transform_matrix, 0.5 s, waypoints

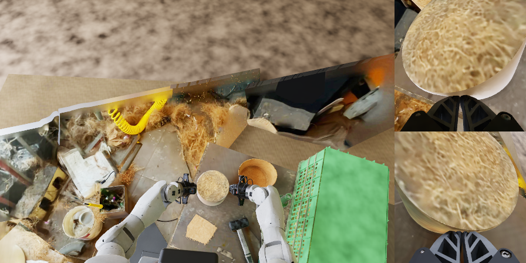R 437 -177 94, 29 57 -77, 93 3 37, 0. L 432 6 92, 33 -54 -77, -93 -3 -37, 0. Camera 59 -8 1447, 46 2 -89, 8 -100 2
right matrix: -0.232 0.929 0.288 0.437 0.824 0.030 0.566 -0.177 0.517 0.368 -0.773 0.094; gripper: 0.000
left matrix: -0.180 -0.927 0.330 0.432 -0.841 -0.030 -0.541 0.006 0.511 -0.375 -0.774 0.092; gripper: 0.000

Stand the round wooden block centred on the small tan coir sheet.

right matrix: -0.235 0.929 0.286 0.433 0.821 0.033 0.569 -0.162 0.520 0.368 -0.771 0.098
left matrix: -0.182 -0.924 0.336 0.430 -0.835 -0.035 -0.549 -0.014 0.519 -0.380 -0.766 0.098
